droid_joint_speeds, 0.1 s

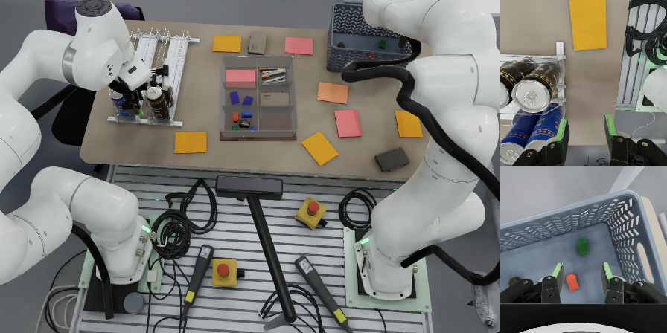R joints 13 18 -12 -104 -10 138 30, 697 -420 133, 27 -18 -95, -35 -93 7, 46. L joints -16 -48 1 -154 2 106 69, 290 337 190, 0 0 -100, -99 -11 0, 46. Camera -281 -1 1082, 41 2 -91, 6 -100 1

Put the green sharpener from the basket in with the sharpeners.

[-0.04, 0.24, 0.00, 0.03, 0.04, 0.20, -0.02, 0.48, 0.00, 0.00, 0.00, 0.00, 0.00, 0.00, 0.00, 0.48]
